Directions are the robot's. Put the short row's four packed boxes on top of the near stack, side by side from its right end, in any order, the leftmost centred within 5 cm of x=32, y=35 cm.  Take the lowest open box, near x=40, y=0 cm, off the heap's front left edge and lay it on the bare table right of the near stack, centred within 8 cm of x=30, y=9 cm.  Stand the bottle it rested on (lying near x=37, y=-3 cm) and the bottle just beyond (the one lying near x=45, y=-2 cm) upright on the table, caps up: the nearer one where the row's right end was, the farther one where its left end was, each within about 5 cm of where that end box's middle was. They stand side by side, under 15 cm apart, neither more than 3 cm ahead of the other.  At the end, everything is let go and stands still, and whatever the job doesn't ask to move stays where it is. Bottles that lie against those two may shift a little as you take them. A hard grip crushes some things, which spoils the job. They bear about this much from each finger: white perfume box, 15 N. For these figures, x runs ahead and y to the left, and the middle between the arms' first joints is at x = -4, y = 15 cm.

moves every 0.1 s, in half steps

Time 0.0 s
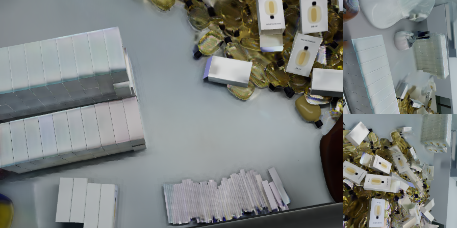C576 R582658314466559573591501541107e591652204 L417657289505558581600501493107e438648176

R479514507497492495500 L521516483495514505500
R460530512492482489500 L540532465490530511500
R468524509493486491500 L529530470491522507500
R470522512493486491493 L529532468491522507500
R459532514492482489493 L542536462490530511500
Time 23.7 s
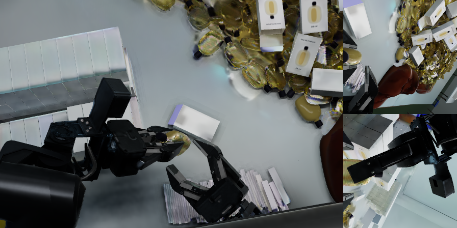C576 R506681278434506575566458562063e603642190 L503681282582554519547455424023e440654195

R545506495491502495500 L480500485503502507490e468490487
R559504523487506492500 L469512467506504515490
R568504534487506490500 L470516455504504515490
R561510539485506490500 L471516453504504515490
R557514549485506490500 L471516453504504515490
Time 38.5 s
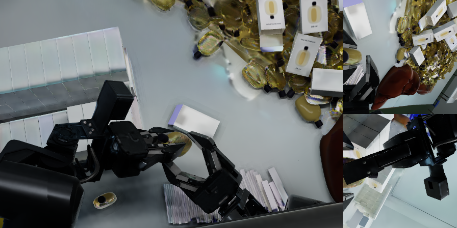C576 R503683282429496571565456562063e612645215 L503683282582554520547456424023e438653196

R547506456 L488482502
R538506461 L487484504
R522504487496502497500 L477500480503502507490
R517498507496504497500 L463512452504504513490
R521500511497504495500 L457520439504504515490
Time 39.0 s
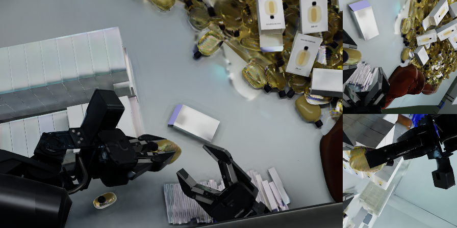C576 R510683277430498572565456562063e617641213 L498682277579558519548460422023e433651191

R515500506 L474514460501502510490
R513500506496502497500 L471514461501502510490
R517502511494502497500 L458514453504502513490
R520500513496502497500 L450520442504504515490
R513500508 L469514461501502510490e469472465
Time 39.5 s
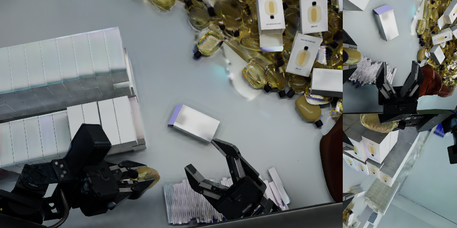C576 R513684279431502573565456562063e620639213 L489685266574565519550467420023e426644179

R513500508497502495500 L462512470501502510490
R517500511495504495500 L444512469504504515490
R521498511496504497500 L433516464504504517490
R513500506 L459510476501502510490
R513500508498502498500 L456510483501502510490
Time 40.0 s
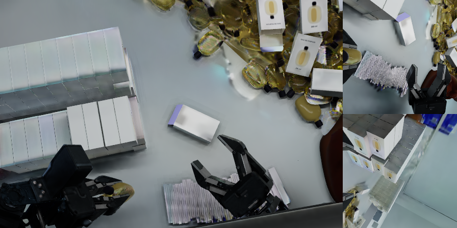C576 R516684281433506574565456562063e622637214 L477688260567572519551475418023e418636172

R517500511497504495500 L439510487504504513490
R518500513495504495500 L423514485504504515490
R511500506 L451510487501502510490
R513498508498502498500 L451512489501502510490
R517500511496502497500 L439512487504504513490
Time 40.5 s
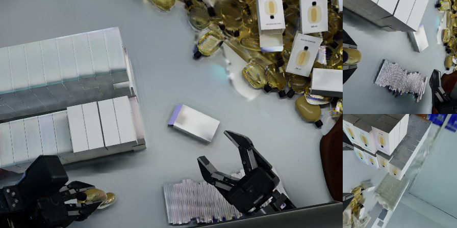C576 R520684283435511575565456562063e624635214 L463690257560577520550483415023e413629168

R520500513497502495500 L423516487504502517490
R513500506 L453512487501502510490
R513500506496502497500e505494491 L463528490502502512490
R517500511494504497500e507492491 L457548490504504517490
R520498513496506497500 L453558487502504516490
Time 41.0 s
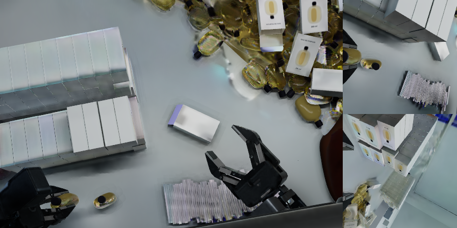C576 R523684286437515576565456562063e626633213 L450698256550584522549493413023e410624166

R519498511497504495500 L469564489502504516490
R521500511495502495500 L483572491502504514490
R519498511496502497500 L493572495502506512490
R513500508 L494544497503504509490
R511498506 L500530500
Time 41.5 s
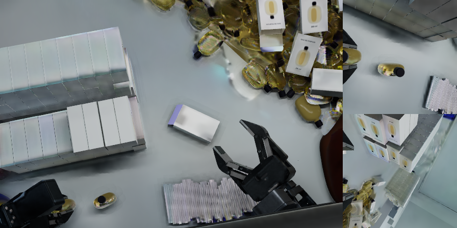C576 R527684288439519577564456562063e628631214 L447712254542588522547500412023e410626168

R513498506 L498532502
R513496506 L498526500
R514494504 L500514502
R513494506 L500508502
R515494506 L500506502
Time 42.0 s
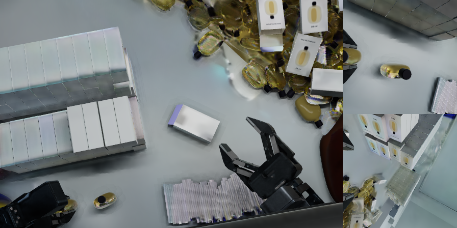C576 R530683289439519577564456562063e630629215 L447717254542588522547500412023e411628169

R510496503 L500504502500500500527
R506498501 L498502502500500502527
L498500500500500502519
L498498500500500500505
R505472509 L498468500
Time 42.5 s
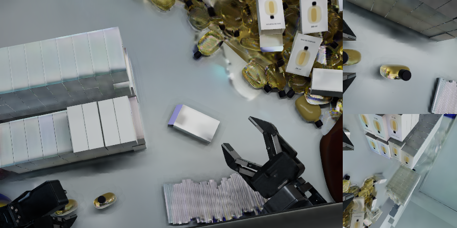C576 R531682290439519577564456562063e631627215 L447716254542588522547500412048e411627168

R510444514 L496440499
R512432516 L486416498
R512434514 L479404495
R510434514 L475398494
R510434512e525460510 L475398494
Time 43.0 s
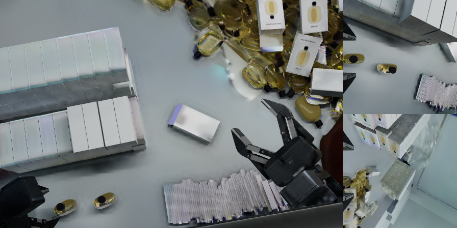C576 R533666293439519577565456562063e637619219 L443693254543588522547499411048e407619164

R507460507e514476502 L482442497
R504490501 L492484499
R502504498 L499500496
hold
hold
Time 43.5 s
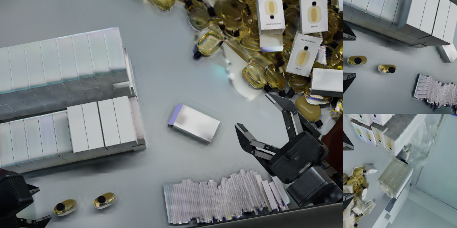C576 R534662294439519577565456562063e639616219 L441689254542588522546500411048e407616162

hold
hold
hold
hold
hold
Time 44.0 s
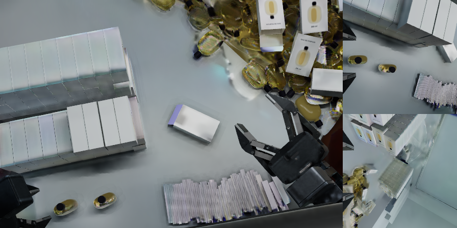C576 R534662294439519577565456562063e639616219 L441689254542588522547500412048e407616162

hold
hold
hold
hold
hold
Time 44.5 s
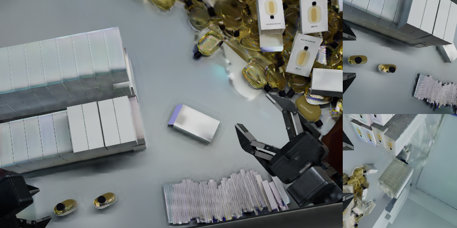C576 R534662294439519577565456562063e639616220 L441689254542588522547500412048e407616162

done
